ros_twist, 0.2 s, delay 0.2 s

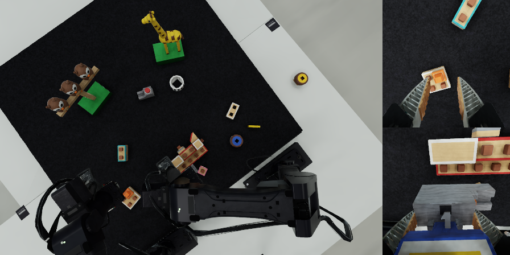R 188 57 147, -3 7 -100, 6 -100 -7, 63. L 305 257 171, 17 1 -99, -3 -100 -2, 32. Camera 294 -49 833, 5 -3 -100, -57 -82 0

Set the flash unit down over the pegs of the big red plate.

right_twist: {linear: {x: -0.002, y: -0.001, z: -0.002}, angular: {x: -0.01, y: 0.01, z: 0.01}}
right_gripper: {position: 0.042}
left_twist: {linear: {x: 0.000, y: 0.000, z: 0.000}, angular: {x: 0.00, y: 0.00, z: 0.00}}
left_gripper: {position: 0.031}
